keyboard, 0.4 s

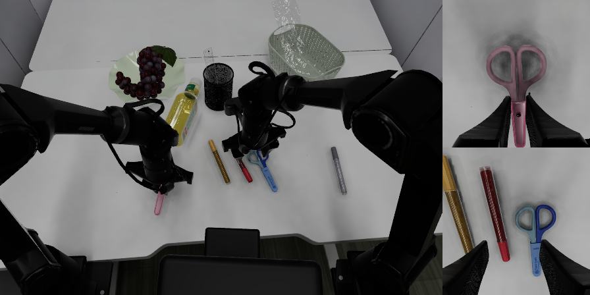R 80 641 388, 1 100 2, 96 -2 27, 57. L -131 658 305, -6 100 -5, 99 5 -15, 17. Camera 697, 1 84 54, 100 -1 0

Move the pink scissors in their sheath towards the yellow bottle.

R> a38 f1 s21 q2 L> a35 r1 w9 q4 x17
